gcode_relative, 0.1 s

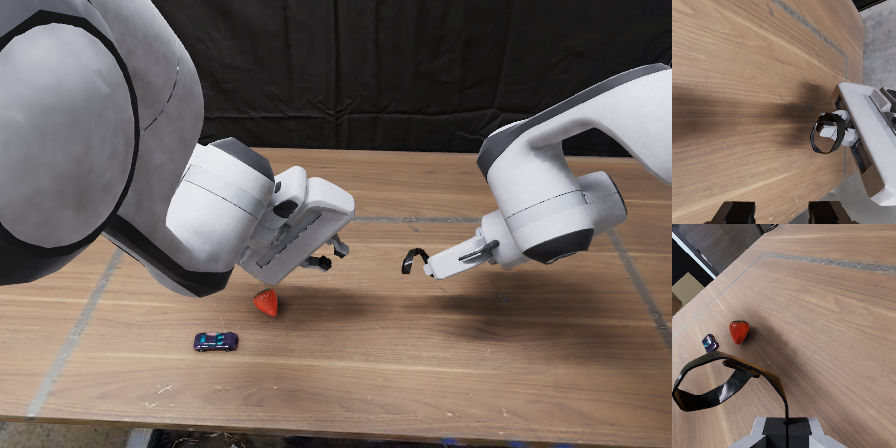R 522 -111 123, 9 75 -65, 70 -52 -49, 1. L 483 56 183, 3 -77 -64, 3 -64 77, 26. Camera -4 33 714, 73 2 -69, 3 -100 0

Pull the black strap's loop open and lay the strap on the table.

T1 G91 G1 X3.1 Y2.5 Z-0.1 A1.4 B-0.7 C1.1 S0.0
T2 G91 G1 X4.1 Y-5.5 Z-3.1 A-1.3 B-0.1 C0.1 S28.7
